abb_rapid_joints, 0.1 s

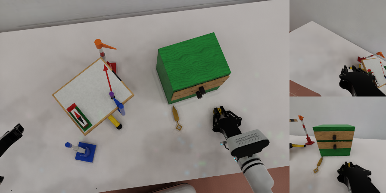R joints -5 96 17 76 -81 -49 -46, 311 -261 25, 86 2 -51, 3 -100 0, 12. L joints -7 -57 107 129 -51 -63 -75, 341 296 231, 52 -8 -85, 30 -92 27, 27. Camera 171 13 935, 25 -6 -97, -23 -97 0
T_ROB_R: MoveAbsJ [-5.4,96.1,17.3,76.2,-81.0,-48.7,-45.7], vmax, fine, tool0;
T_ROB_R: g_MoveTo 12.2;
T_ROB_L: MoveAbsJ [-7.0,-57.4,106.8,129.1,-51.1,-62.7,-75.1], vmax, fine, tool0;
T_ROB_L: g_MoveTo 26.6;

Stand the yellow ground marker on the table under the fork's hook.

T_ROB_R: MoveAbsJ [-5.6,95.3,17.5,78.1,-80.2,-48.7,-47.1], vmax, fine, tool0;
T_ROB_R: g_MoveTo 0.0;
